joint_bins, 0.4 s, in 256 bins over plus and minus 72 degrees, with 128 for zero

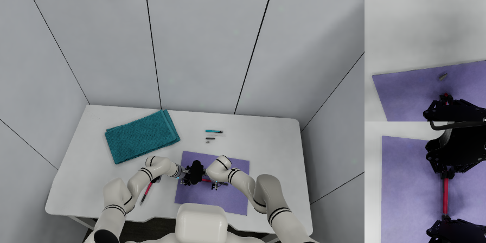R joints 68 127 -139 -23 -126 -53 144, 365 -77 11, 15 -3 -99, 98 -10 15, 2. L joints -52 -118 116 32 110 44 -274, 377 19 18, 12 -45 -88, 98 -10 18, 12. Camera -44 44 1316, 48 3 -87, 5 -100 -1

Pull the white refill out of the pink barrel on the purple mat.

128 128 128 127 128 128 128 0 127 130 137 128 120 125 126 0
